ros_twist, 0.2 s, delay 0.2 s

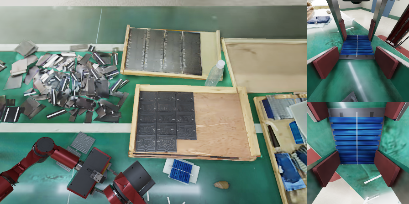R 392 106 15, 0 0 -100, 88 -48 0, 60. L 422 161 17, -42 -78 -46, -88 47 0, 66. Camera 404 8 804, 42 1 -91, 1 -100 -1

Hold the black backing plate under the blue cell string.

right_twist: {linear: {x: -0.008, y: 0.005, z: -0.007}, angular: {x: 0.00, y: -0.01, z: -0.01}}
right_gripper: {position: 0.080}
left_twist: {linear: {x: 0.000, y: 0.000, z: 0.000}, angular: {x: 0.00, y: 0.00, z: 0.00}}
left_gripper: {position: 0.057}
